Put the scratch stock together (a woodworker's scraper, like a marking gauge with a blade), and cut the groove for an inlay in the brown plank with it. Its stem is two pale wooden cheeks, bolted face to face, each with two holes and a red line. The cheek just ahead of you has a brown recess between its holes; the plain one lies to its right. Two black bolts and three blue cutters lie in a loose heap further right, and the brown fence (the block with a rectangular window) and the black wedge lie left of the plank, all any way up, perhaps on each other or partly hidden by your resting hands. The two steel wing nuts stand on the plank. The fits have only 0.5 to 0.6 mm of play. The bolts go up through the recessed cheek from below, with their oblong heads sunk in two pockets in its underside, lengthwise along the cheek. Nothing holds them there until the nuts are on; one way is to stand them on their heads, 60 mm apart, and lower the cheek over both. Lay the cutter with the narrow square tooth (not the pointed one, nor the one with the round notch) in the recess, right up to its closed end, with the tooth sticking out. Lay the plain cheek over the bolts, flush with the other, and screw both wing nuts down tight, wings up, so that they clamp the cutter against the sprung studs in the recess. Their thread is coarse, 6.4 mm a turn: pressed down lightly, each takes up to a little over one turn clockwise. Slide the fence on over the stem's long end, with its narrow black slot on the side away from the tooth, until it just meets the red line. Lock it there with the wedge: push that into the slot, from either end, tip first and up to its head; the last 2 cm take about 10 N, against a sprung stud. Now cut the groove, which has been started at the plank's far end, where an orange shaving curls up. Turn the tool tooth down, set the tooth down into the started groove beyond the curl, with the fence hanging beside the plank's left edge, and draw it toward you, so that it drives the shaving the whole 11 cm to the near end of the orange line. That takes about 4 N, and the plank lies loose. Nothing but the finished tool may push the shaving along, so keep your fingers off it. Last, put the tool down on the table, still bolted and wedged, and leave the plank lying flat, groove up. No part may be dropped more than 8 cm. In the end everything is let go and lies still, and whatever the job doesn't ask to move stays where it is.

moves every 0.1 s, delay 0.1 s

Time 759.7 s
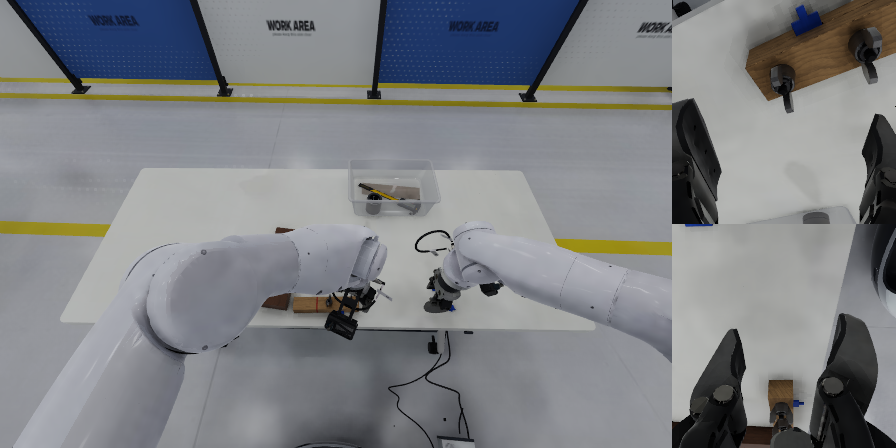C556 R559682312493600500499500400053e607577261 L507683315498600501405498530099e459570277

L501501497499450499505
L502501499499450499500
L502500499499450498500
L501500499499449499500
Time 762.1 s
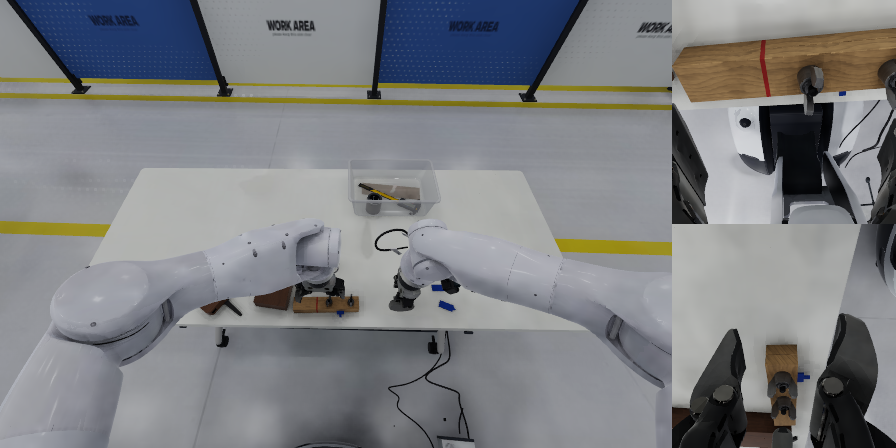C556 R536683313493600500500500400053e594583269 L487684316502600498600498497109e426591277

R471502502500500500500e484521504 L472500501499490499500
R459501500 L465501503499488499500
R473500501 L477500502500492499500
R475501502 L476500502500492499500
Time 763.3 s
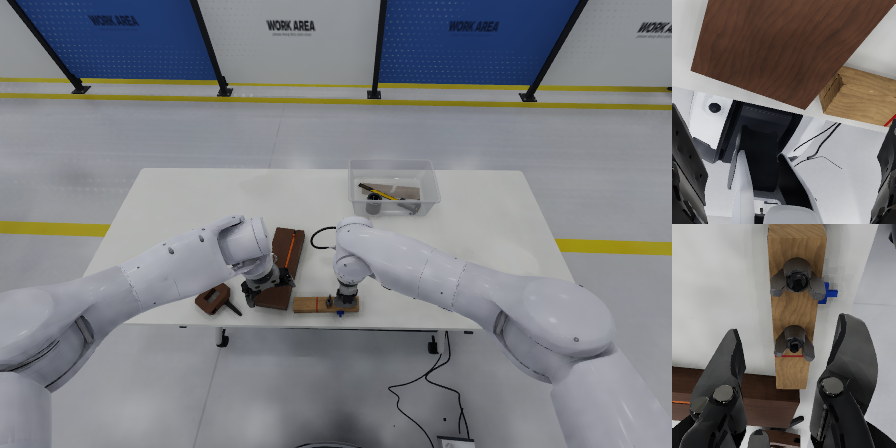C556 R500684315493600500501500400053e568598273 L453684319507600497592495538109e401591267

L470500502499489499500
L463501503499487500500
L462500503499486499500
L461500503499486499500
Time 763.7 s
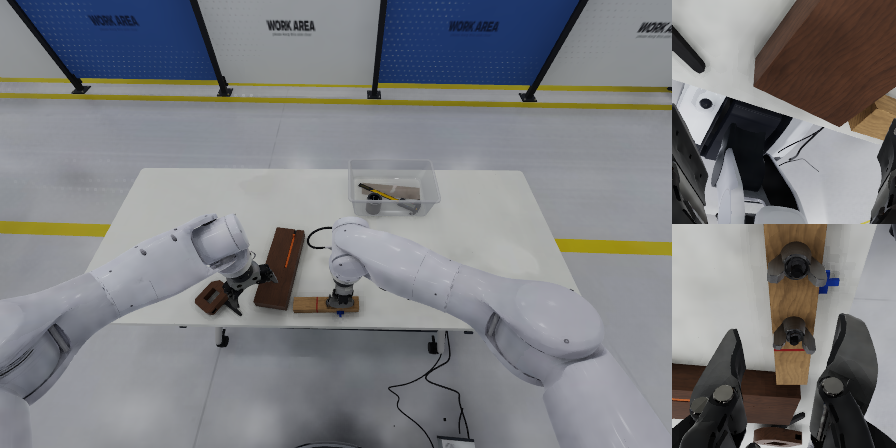C556 R500684316493600500501500400053e566599273 L443684320509600496586494550109e396591263

L461500503499487499500e486494490
L462500503499487499500e488493491
L460500504500487500500
L464500504500488500500
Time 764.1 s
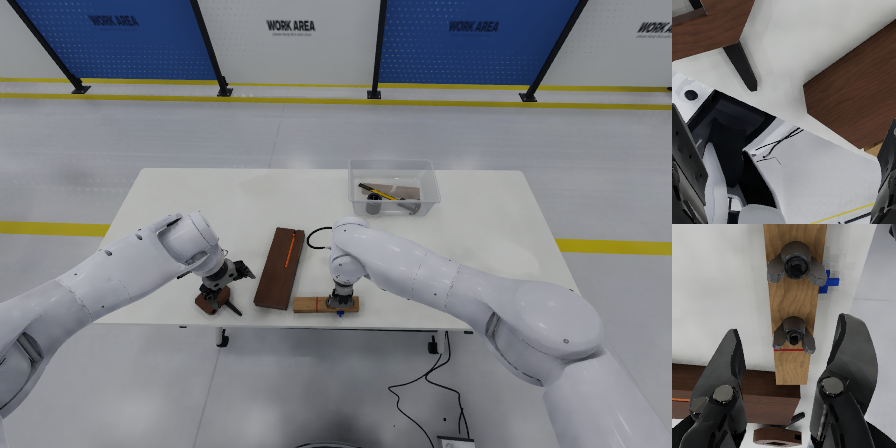C556 R500684316493600500501500400053e566599273 L428685321511599496575494565109e391590259

L477500502499492499500
L482500502499494499500
Re502505498 L483500502500494499500
Re502505498 L482500501500494500500
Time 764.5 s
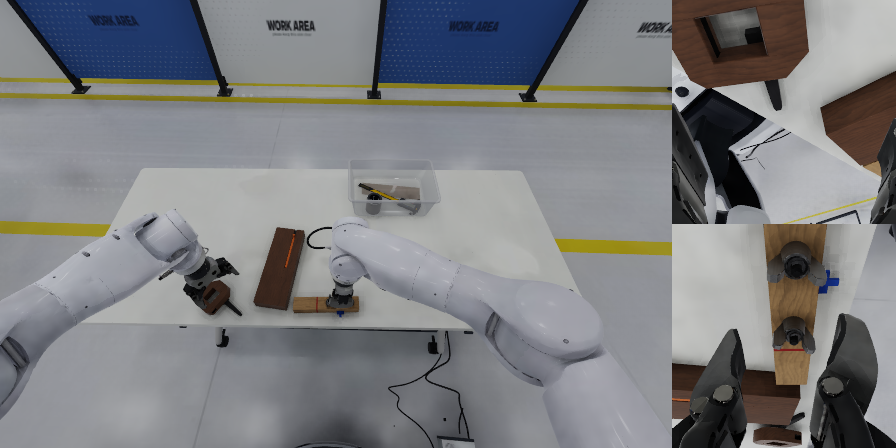C556 R500684316494600500501500400053e566599273 L419685322512599497568494573109e388589256

L485500501500495500500e498492500
L489499501499496500500e500491502
L488498503500497501500
L492498503500497500500
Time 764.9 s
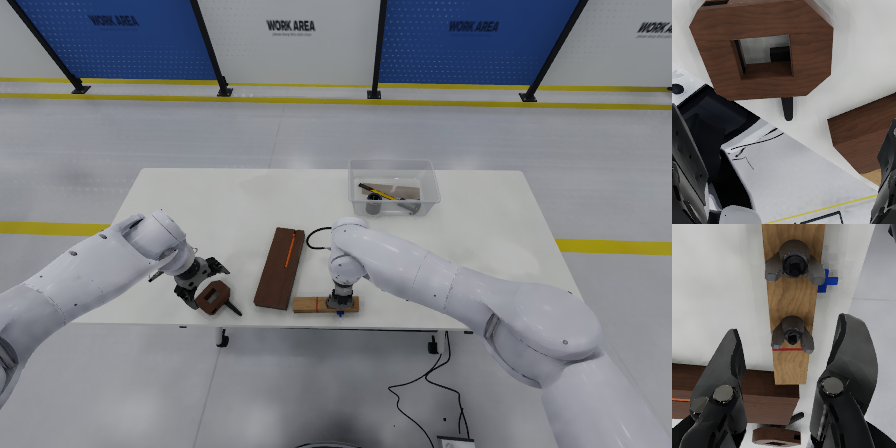C556 R500684315493600499501500400053e566600272 L414685322513599497563494578109e387587256

L492499501500497499500
L491500501500497499500
L492500501500497500500
L496500501e501494502
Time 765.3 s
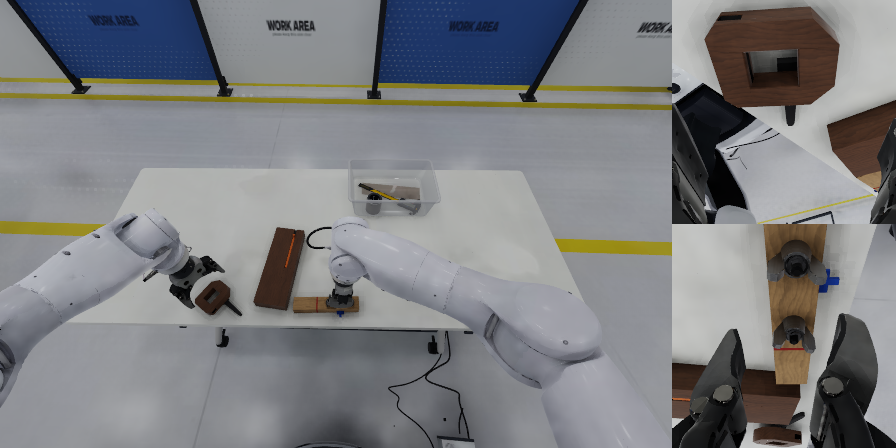C556 R500684316493600500501500400053e566600272 L410685322513599497559494580109e387587256

Le501494503
L498498502
L500498502
hold
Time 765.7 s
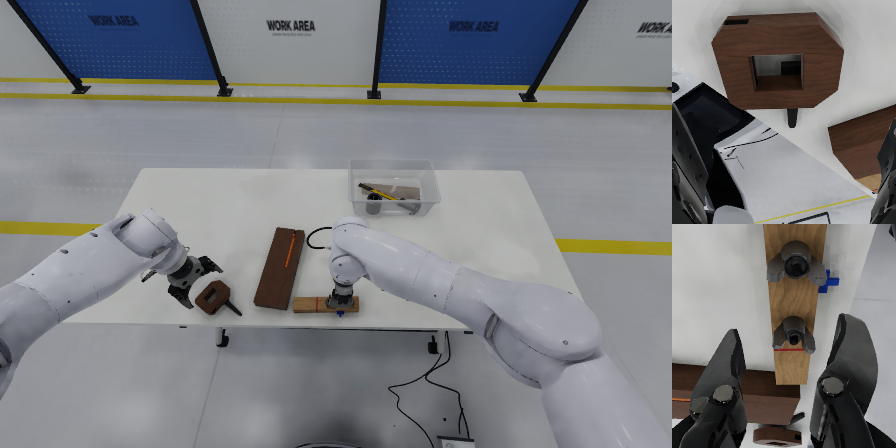C556 R500684316493600500501500400053e566600272 L410685322513599497559494581109e387586256

hold
hold
R499510498 L501511498
R499519497 L502521497
R498516496 L501518495
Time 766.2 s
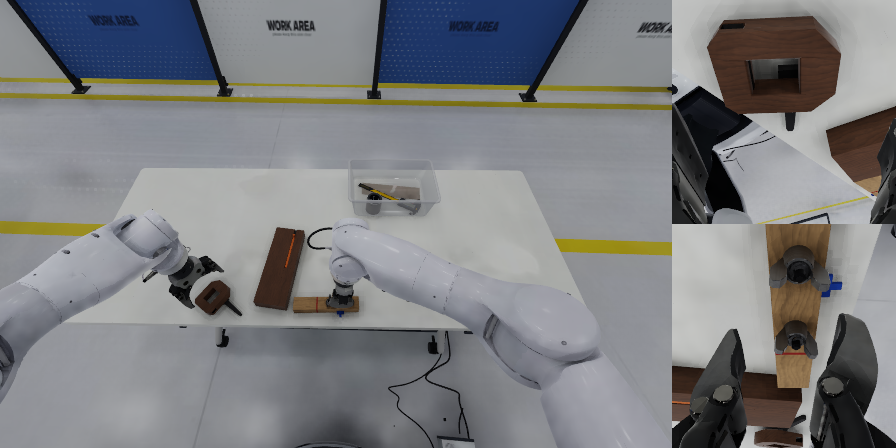C556 R500687316493600500501500400053e566601272 L410687322513599498559494581109e388587256

R497512497 L501515497499499500500
R497511498 L501514499
R498513497 L502515497
R498510498 L501512498
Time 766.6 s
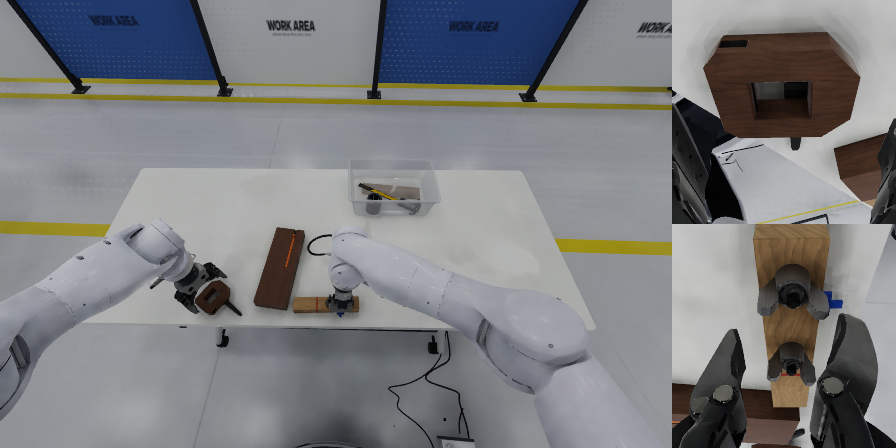C556 R500692315493600500501500400053e564604271 L410693321513599497558495581109e389590257

R498508498 L501510499e504499505
R498507499 L500509500e505498506
R498507499 L498507501
R498506499 L499506501
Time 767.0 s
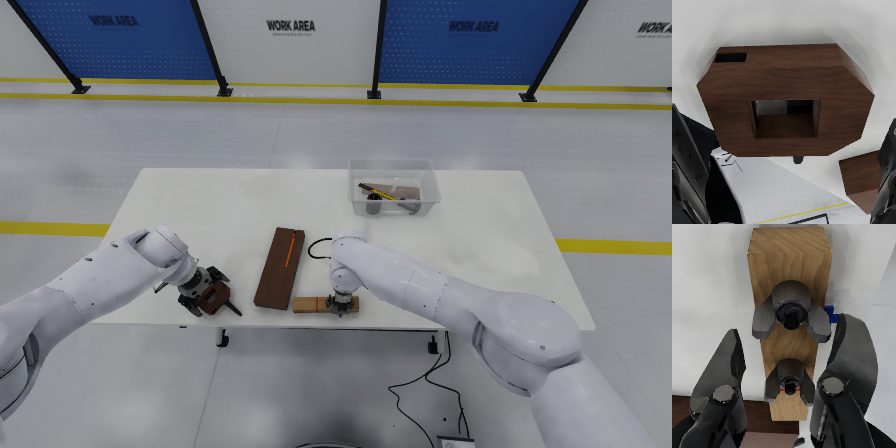C556 R500695315493600500501500400053e563605271 L411697321513599497558495581109e391591259

R498505499 L500507500
R498505499 L500507499
R498503499 L500505500
R498502499 L500502500
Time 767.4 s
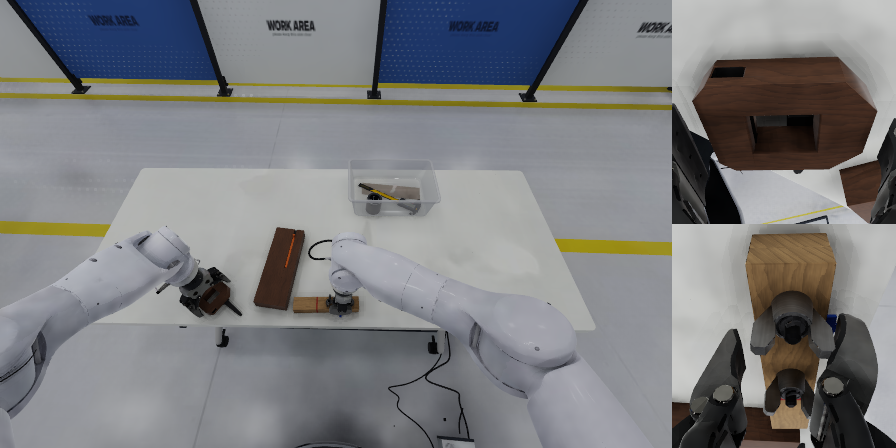C556 R500697315494600500501500400053e562606270 L411700321513599497558495581109e392592259

R498500499
R498500499
R498500499
R498500499
R498500499
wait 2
R499500500500499501460 L500500500500499500460
R499500500500499501460 L500500500500499500460
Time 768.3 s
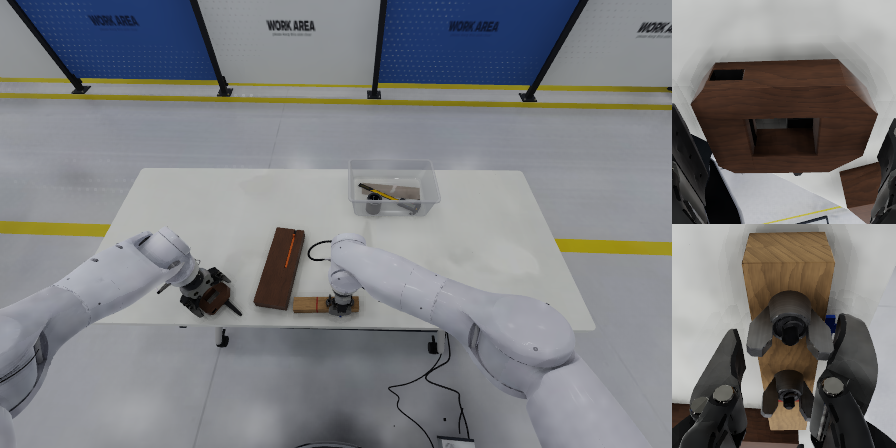C556 R499697314493600500501500400047e562606270 L411700321513599497558495581104e392592259

R501500500500500500460 L499500500500500500460
R501500500500500500464 L500500500500500500460
R501500500500500500464 L500500500500500500460
R501500501500500500464 L499500500500500500460
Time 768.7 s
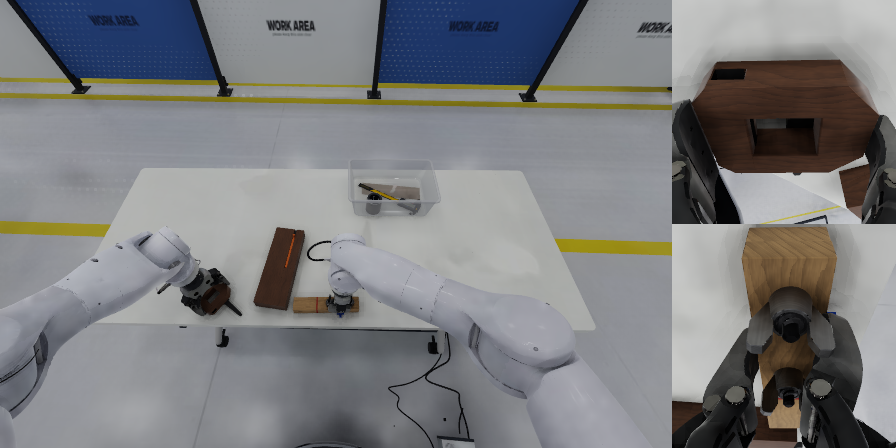C556 R499697314493600500502500400037e562606270 L411700321513599497558494581096e392592259

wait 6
R500486500 L500487500
R500473500 L500473500
R498463501 L501464502
R498463500501498501490 L501463502
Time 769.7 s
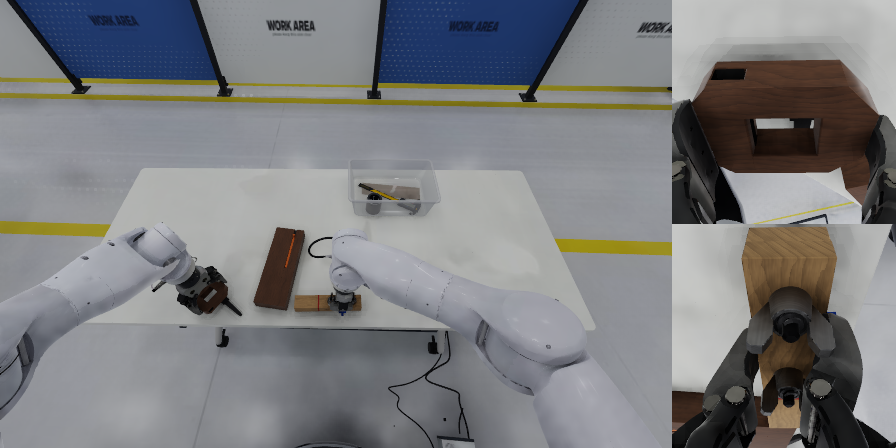C556 R500691314494600499501499400037e565603271 L410694320513599497558495581096e390589258

R502463496501492501490 L501477502503517499490
R506463492501487501490 L501491502506534499490
R504474493500490501490 L501498500504526500490
R505475492500489500490 L503498501503528500490
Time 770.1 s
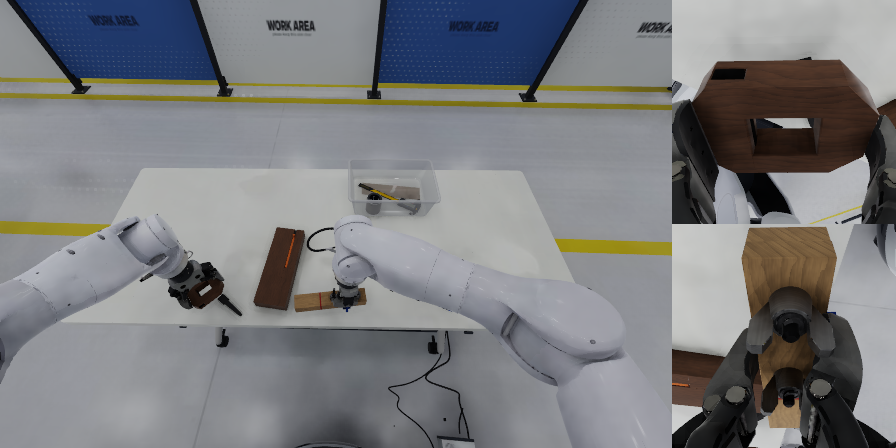C556 R502678312493600499512500401037e572597273 L410687321513599498578491562096e388583257

R509471488500485500490 L502499501505538499490
R507477493501489501490 L502498501503526499490
R501490497501496501490 L501498501503527500490
R498498498 L502499502506539499490
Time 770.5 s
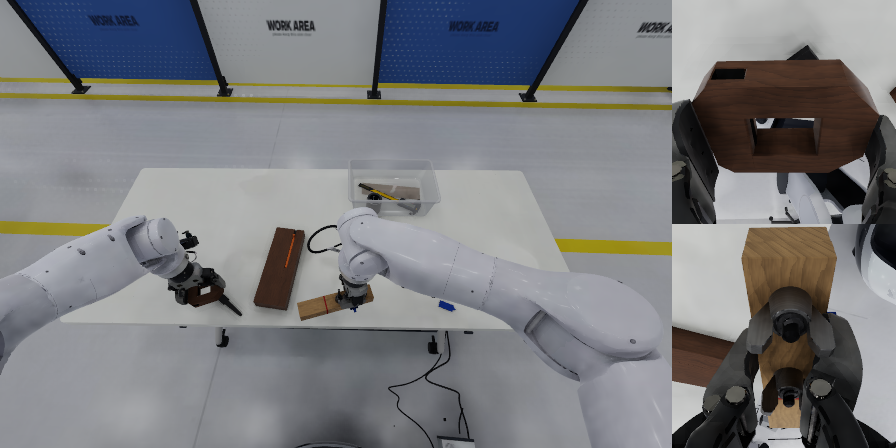C556 R505670309493600498527500404037e577592273 L410687320513599497598487517096e389581259

R498499500e498488503 L502499501506544499490
R498499500e498486503 L502499500505544499490e500502499
R500498501 L503498502506544499490e499504498
R498499499 L504499501506543498490
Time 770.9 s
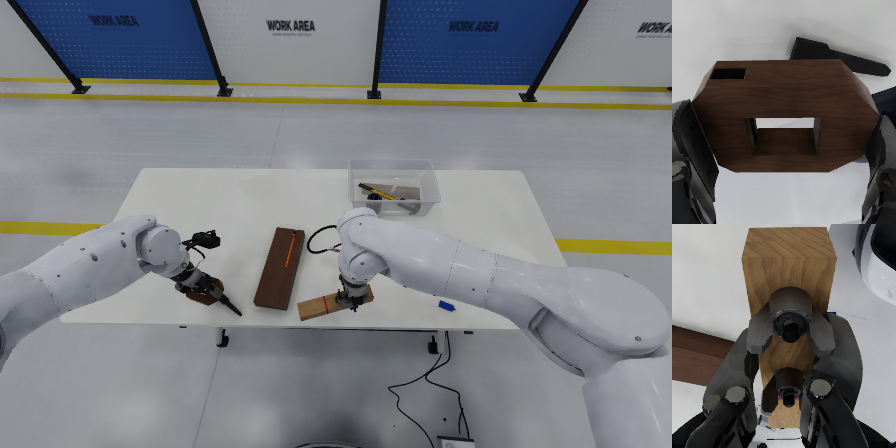C556 R505670309494600498527500404037e577590274 L410686321512599497591488460096e389580259

R498500498 L514498496509526492490
L524496493510510487490
L526495490511505485490
Re499492502 L528494491512505484490
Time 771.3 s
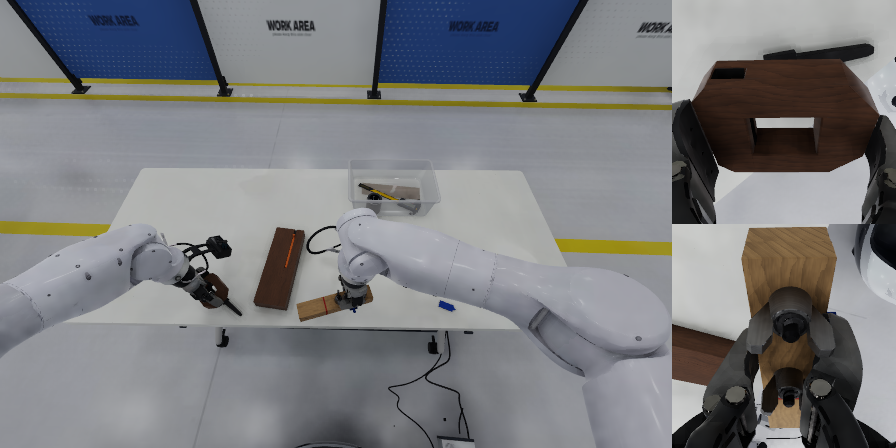C556 R505670309493600498527500404037e577589274 L417686319527596507569486429096e384580253

Re499492502 L527494489511504484490
L527495488510504484490
L527495488510505484490
L527496488511505484490
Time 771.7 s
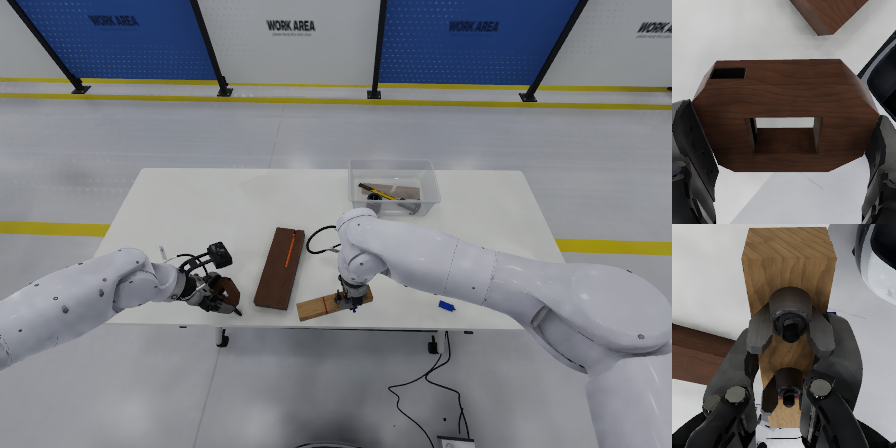C556 R505669309493600498527500404037e576588274 L427684315546587518562483423096e378581245

L526496488511504484490e492511482
L526496488510504485490
L527496488510504484490
L528496488510505484490
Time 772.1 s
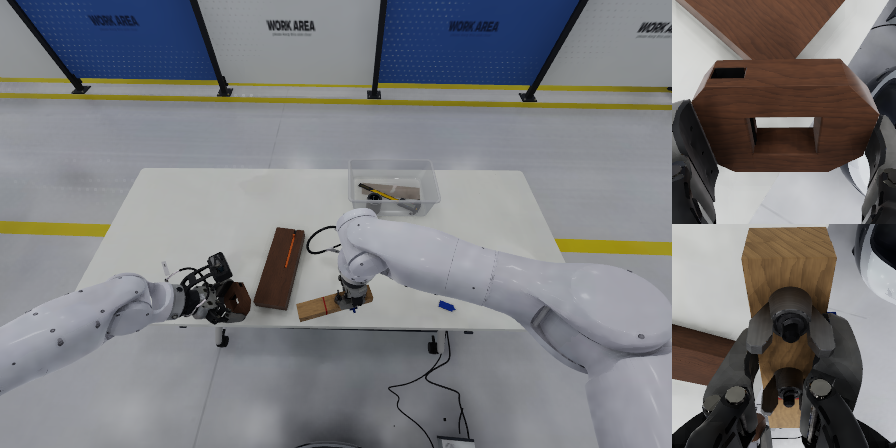C556 R505670309493600498527500404037e576588274 L439681311568568528551483416096e376585239

L526497488510505485490
L526496489511504485490
L527497489511504485490
L527497488510505485490
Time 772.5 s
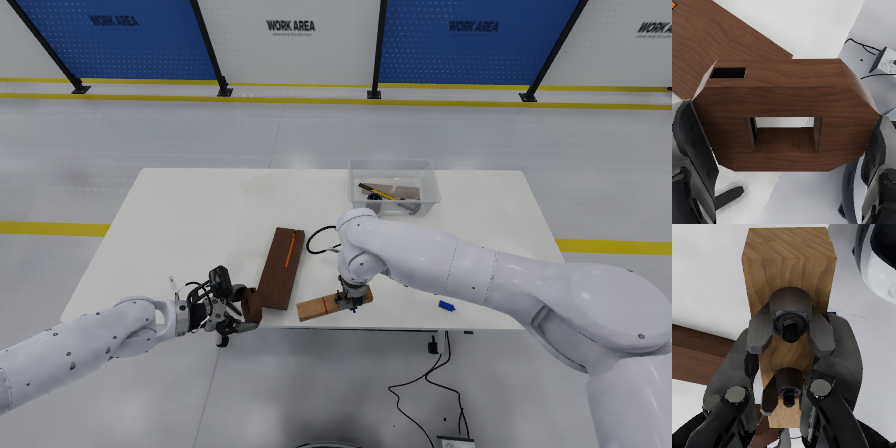C556 R505670309493600498527500404037e576588274 L448679307581549532543486411096e376589239

L527497489510505485490
L527497490511505485490
L526498490510505486490
L522499491508504488490e511523505
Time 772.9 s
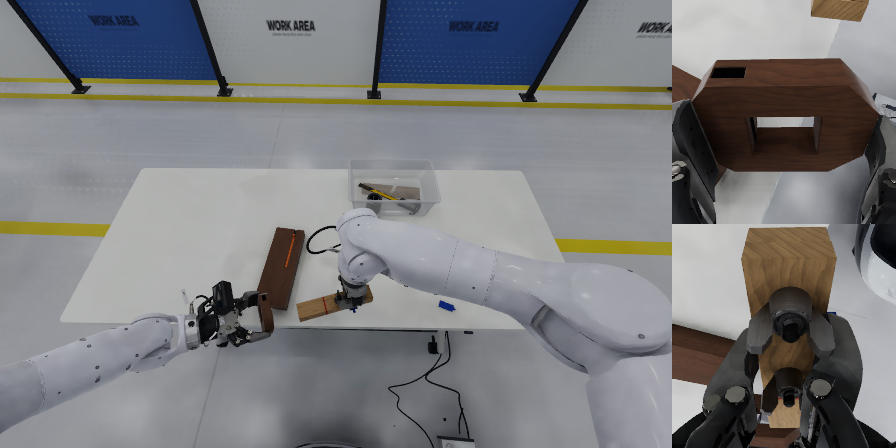C556 R505670309493600498527500404037e576588274 L458677303591526531534492406096e379596242

L518499494506503490490e510520503
L511499497503501494490
L509499498503501496490
L509496498504501495490
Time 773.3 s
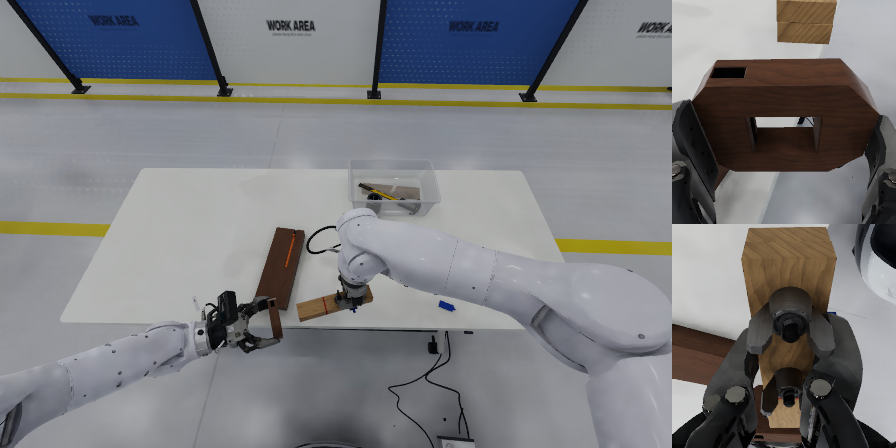C556 R505670309493600498527500404037e576588274 L463677300595512529530496405096e383603244

L510497497504502495490
L510498497504502495490
L509498499504501495490
L509498498503501495490
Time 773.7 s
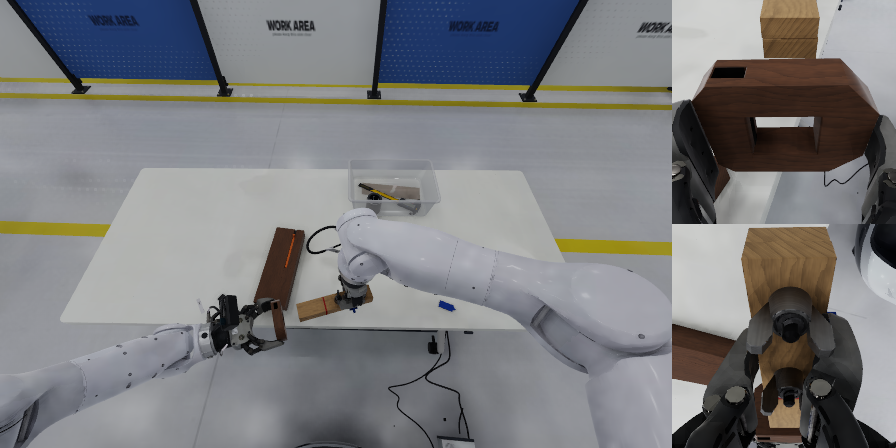C556 R505670309493600498527500404037e576588274 L466676299596505528528498404096e385605244

L508498498503501496490
L506498499502501498490
L503498500
L502498501
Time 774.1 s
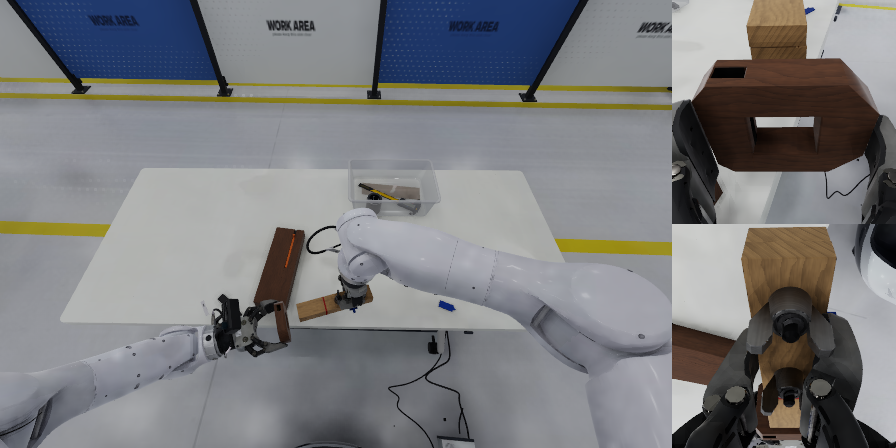C556 R505670309493600498527500404037e576588274 L468676298596501527527500404096e387607245

L502498501
L502498501
L501498501
L501498501
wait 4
L508489504
L515479508500499500490
L511482507
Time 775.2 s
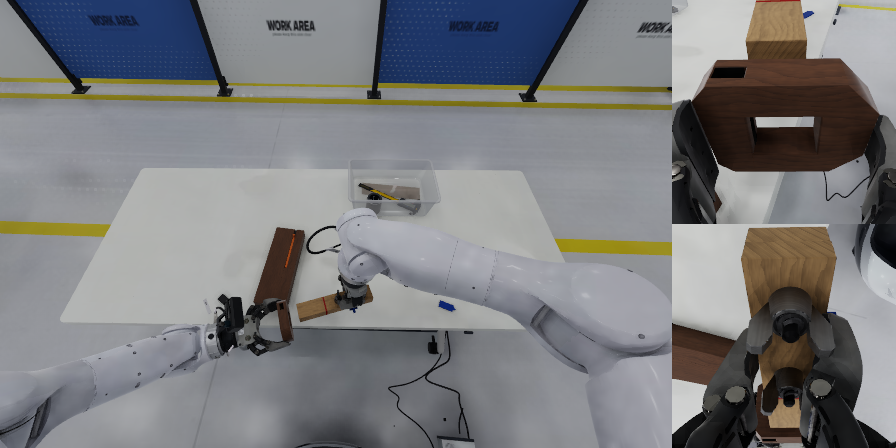C556 R505670309493600498527500404037e576588274 L471673299596501527527500404096e387607246

L504492503
L501500501
L502500502
L503501502
